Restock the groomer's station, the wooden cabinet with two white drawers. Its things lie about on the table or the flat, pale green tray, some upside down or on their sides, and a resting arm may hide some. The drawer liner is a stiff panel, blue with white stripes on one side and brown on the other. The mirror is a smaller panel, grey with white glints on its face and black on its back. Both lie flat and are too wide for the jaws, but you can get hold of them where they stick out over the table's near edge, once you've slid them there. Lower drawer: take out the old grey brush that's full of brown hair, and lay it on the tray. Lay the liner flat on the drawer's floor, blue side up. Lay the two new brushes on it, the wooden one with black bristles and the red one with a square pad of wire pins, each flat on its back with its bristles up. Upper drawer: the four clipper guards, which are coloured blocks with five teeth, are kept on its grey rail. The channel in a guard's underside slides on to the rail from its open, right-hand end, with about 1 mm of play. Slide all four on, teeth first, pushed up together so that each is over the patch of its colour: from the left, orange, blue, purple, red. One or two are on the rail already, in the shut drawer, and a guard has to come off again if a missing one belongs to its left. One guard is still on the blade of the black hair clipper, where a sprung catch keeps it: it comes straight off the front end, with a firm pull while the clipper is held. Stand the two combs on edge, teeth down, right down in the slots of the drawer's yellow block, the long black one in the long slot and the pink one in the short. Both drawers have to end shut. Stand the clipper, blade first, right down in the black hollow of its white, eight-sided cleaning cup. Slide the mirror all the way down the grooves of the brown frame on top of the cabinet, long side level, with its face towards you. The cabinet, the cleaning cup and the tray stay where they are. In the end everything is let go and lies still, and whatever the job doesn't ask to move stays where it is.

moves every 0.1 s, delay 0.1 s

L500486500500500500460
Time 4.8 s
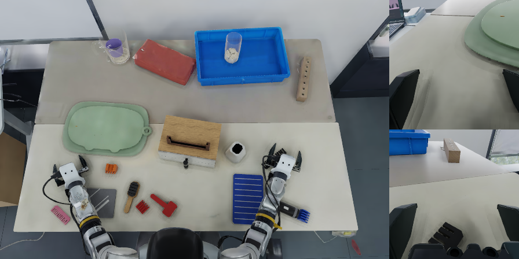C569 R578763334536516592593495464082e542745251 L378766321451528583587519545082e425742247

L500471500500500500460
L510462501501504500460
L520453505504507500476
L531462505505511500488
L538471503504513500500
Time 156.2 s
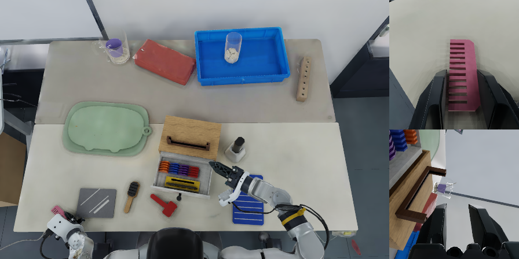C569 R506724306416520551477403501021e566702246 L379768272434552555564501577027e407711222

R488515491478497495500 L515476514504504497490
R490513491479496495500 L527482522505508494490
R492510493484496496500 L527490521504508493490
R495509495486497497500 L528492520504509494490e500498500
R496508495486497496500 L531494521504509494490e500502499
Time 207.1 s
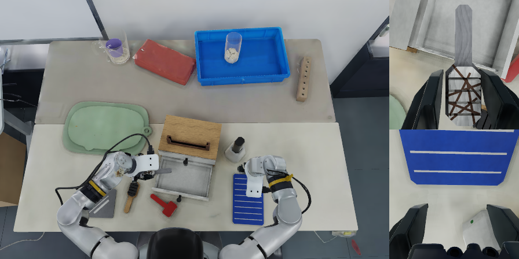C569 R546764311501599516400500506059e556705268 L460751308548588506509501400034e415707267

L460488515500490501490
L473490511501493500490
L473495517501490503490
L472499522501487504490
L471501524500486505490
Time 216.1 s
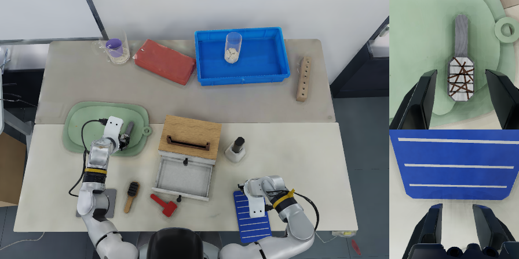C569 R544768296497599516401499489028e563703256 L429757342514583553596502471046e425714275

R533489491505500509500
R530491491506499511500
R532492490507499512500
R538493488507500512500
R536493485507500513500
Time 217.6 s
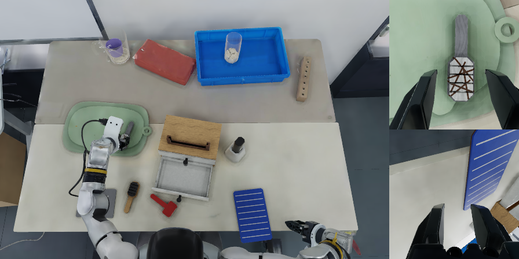C569 R573761266444574536419442494025e566695238 L429757342514583553596502471046e425714275

R497500464505514514500
R494501467505515514500
R488502472505516513500
R484505474504516512500
R482506480504517511500
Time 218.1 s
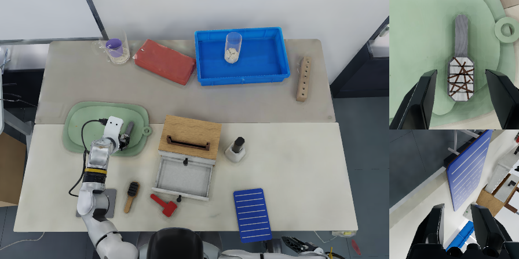C569 R567763254436556553436423504025e567700236 L429757342514583553596502471046e425714275

R480507488506516512500
R479507499509516511500
R479507503509516510500
R480508502507517509500
R481511495503518509500
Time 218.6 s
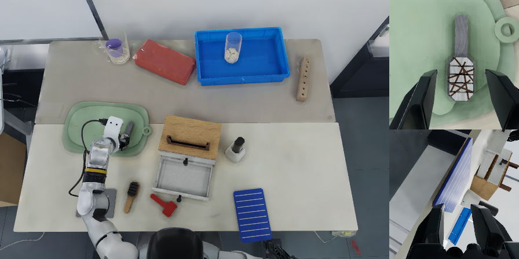C569 R558766250441538571453412509025e567705229 L429757342514583553596502471046e425714275

R483511494502519509500
R484511494502519509500
R485510495502519508500
R486508495502519508500e490515475
R488507495503519508500e488513473
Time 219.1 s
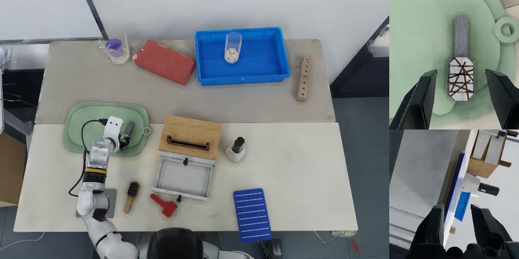C569 R548770251462521590474404511025e564715222 L429757342514583553596502471046e425714275

R489506496504518507500
R493503499503510504500
R493503495501511504500
R494504493501513505500
R493503493501512505500e486506479
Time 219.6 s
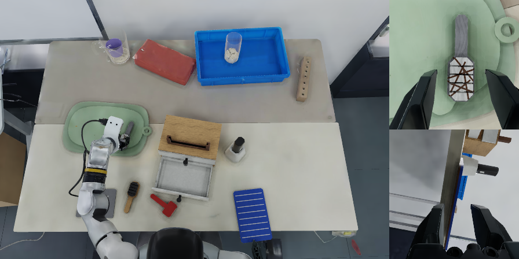C569 R544772253482510598486401507025e560721214 L429757342514583553596502471046e425714275

R494503493501512505500e483505477
R493501495503513506500
R494502497503510504500
R494502495502511504500
R494502493503514505500e477508482
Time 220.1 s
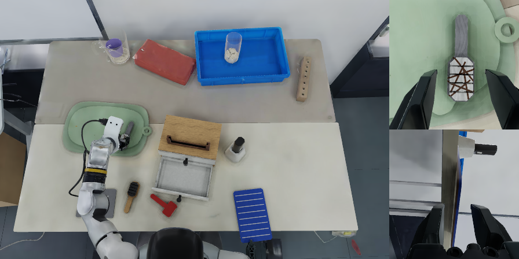C569 R542772253502502600496400502025e553725207 L429757342514583553596502471046e425714275

R494502493502511505500e480505483
R496501494500504502500
R497501495498498500500
R495502493497499501500
R495503493496499501500
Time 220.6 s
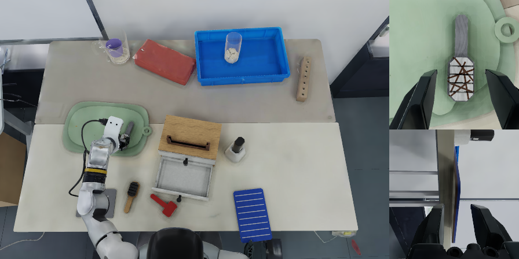C569 R541772253514497599499400497025e548728203 L429757342514583553596502471046e425714275

R495503493496499501500
R496501495
R497501497
R498500498
hold
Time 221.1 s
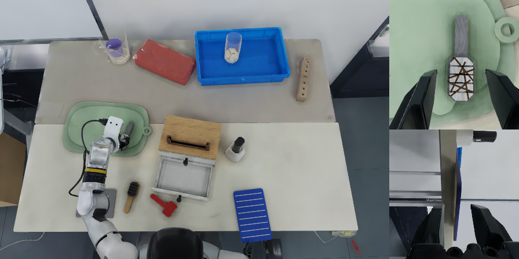C569 R541773252513500599500400500025e547727203 L429757342514583553596502471046e425714275

hold
hold
hold
R502500506
R502500510
R503500513
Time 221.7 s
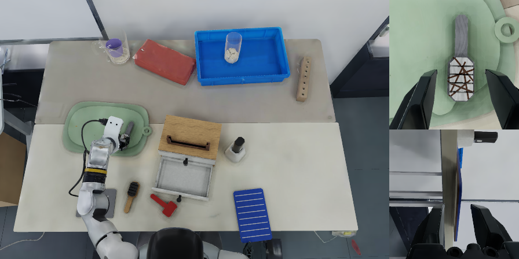C569 R540773252513501599500400501025e548727203 L429757342514583553596502471046e425714275

R503499512
R503499511e495501496
R504499510e494501495
R503498511
R503498512
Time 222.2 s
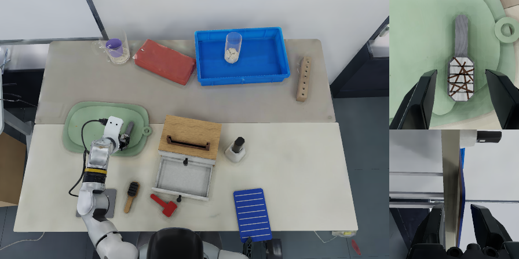C569 R541773256513502599501400502025e547727202 L429757342514583553596502471046e425714275

R502498508
R502498505
R502499503
R502499503
R502499503
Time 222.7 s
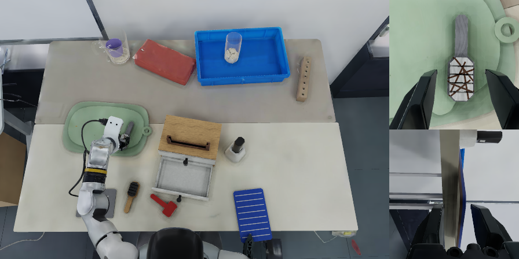C569 R541773258513501599501400501025e547727203 L429757342514583553596502471046e425714275

R501499502
hold
hold
hold
R500500500501500500475 L503497486
R500500500501500500475 L506496471499500500500
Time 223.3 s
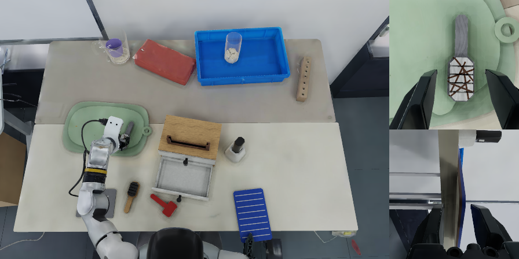C569 R542773259513501599500400501019e547727203 L429757342513583553596503471046e424715274

R500500500500500500488 L511492466
R500500499 L517488467500502498500
R500499499 L515489465500500498500
R500498499 L514489467
R500490499e499491493 L512490466500500499500
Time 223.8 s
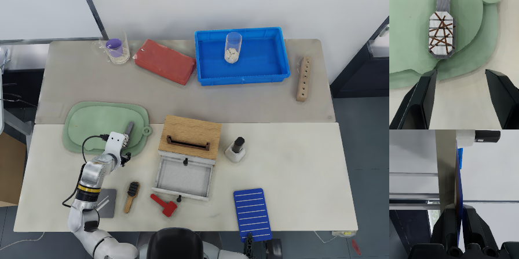C569 R542772259513500599501400500005e547727203 L432757328513585551596502472046e417720265

R500482500501499500496e501485491 L513493464e494513480
R500478502502498500496 L512496464499501499500e493509479
R499476506503493500496 L512497463
R499478506503490499496 L513499462499501498500
R499480506503489499496 L512499464
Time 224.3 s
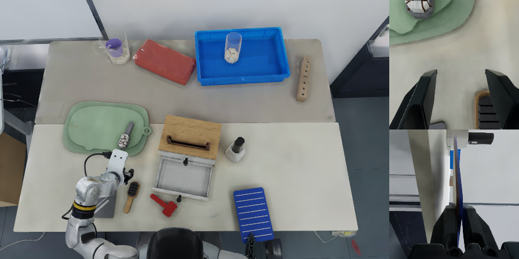C569 R542766259508502600500400502005e550721201 L435756311511586550596503473046e414726254

R498482507503487500496 L513500465499500498500e486492471
R496482507503485500496 L512503464e483482467
R496483507504486500496e511486507 L513506465498500499500
R493483508504484500496e510487509 L513503479499501497500
R491482510504481499496 L509500492500501497500
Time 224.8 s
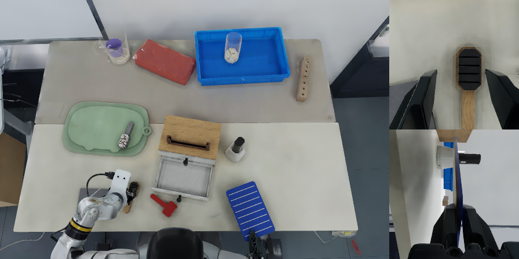C569 R541759261488500599498400500005e556714205 L439758296510587548596503474046e409723242

R486484513503478498496 L504501497
R484486513503478498496 L501502497
R481488515502478498496 L500503497
R479489516502478498496 L500503497e497492498
R478490517501479498496 L500502497e496490498
